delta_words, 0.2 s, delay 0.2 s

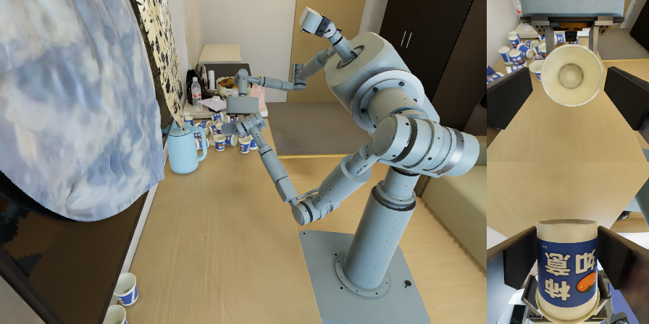R -7 613 1149, -1 71 -70, 100 1 -1, 59. L -10 567 1099, -1 46 89, 100 1 0, 83. Camera 813, 0 57 83, 100 0 0

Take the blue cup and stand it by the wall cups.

R right 0 tipaway 0 close 2 L right 5 down 4 away 18 tipaway 0 close 1
